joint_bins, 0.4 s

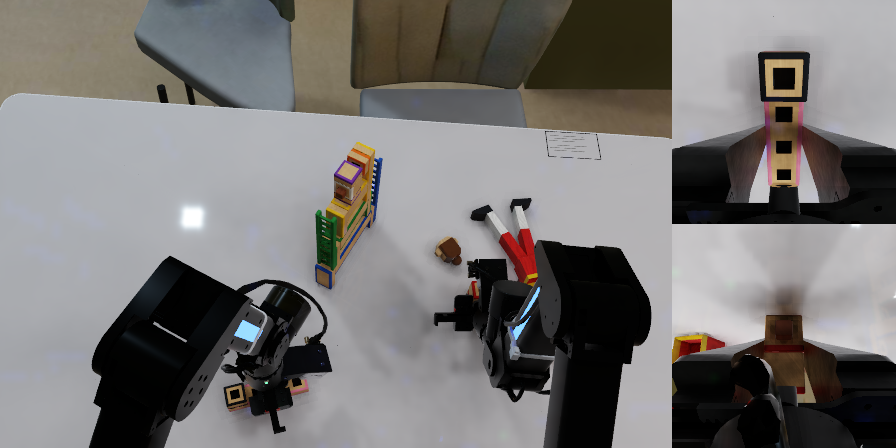R joints -5 141 47 53 -2 -5, 432 -275 25, 71 -2 -70, 2 100 0, 31. L joints -31 132 62 -17 1 47, 288 78 32, -1 1 -100, 98 22 -1, 31. Camera 6 -11 1023, 50 -2 -86, -4 -100 1

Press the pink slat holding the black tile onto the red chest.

128 128 128 128 128 128 0 126 133 130 131 125 125 0
